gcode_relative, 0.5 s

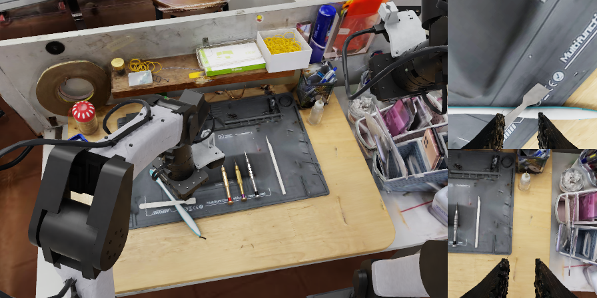R 282 -284 312, 48 0 -88, 2 -100 1, 21. L 289 66 48, -6 1 -100, -86 -51 4, 27. Camera -105 56 813, 53 -11 -84, -19 -98 0

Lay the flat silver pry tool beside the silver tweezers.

T1 G91 G1 X0.0 Y0.0 Z0.0 A0.0 B0.0 C0.0 S21.3
T2 G91 G1 X-2.7 Y31.8 Z0.2 A-0.7 B-0.7 C-18.5 S27.1
